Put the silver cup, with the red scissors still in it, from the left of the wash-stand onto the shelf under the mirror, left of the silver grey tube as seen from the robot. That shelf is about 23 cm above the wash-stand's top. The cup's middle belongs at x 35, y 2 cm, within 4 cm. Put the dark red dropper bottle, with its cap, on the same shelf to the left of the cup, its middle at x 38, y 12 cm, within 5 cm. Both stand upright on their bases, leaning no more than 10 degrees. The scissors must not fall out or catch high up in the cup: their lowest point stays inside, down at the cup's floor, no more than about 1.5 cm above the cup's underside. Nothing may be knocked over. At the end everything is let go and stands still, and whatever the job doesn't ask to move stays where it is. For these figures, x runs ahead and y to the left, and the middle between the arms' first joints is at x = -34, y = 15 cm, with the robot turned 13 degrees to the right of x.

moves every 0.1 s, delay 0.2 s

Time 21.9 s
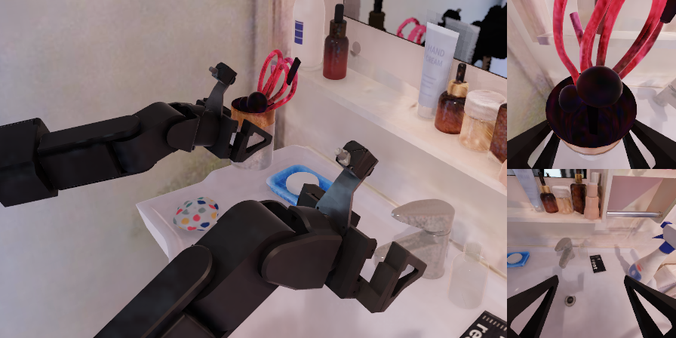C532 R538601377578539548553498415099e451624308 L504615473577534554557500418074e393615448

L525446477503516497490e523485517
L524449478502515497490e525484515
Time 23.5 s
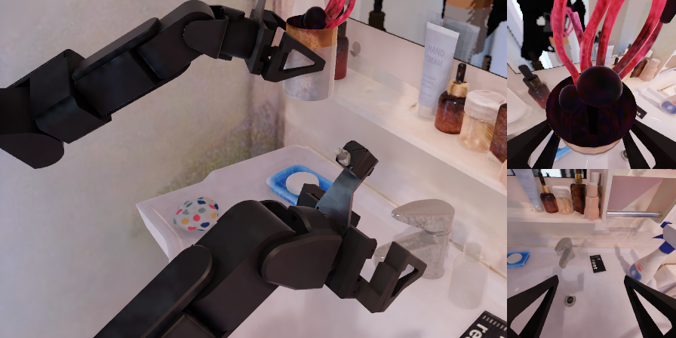C532 R538601377578539548553498415099e451624308 L524578456594530515516500401074e412601462

L501498500
hold
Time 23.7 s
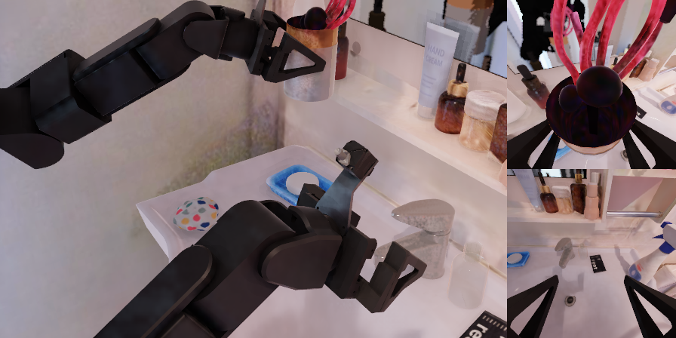C532 R538601377578539548553498415099e451624308 L524578456594530515516500401074e412601462

hold
hold
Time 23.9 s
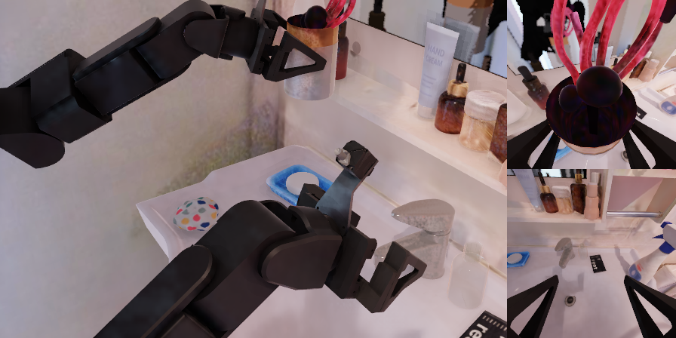C532 R538601377578539548553498415099e451624308 L524577456594529515516500401074e413601462

hold
L508501503
L516502506
L527503512
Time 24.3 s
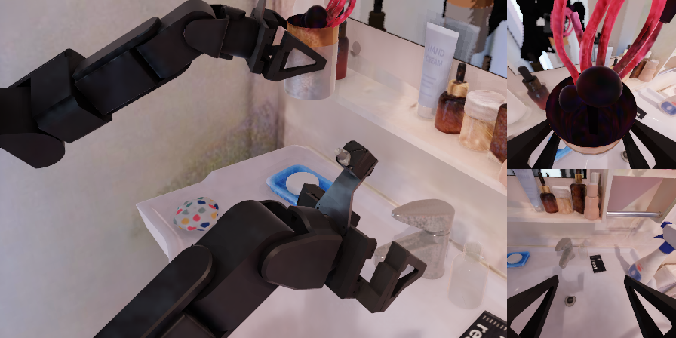C532 R538601377578539548553498415099e451624308 L525577456595529515516500401074e413600462

L532504515
L521505512
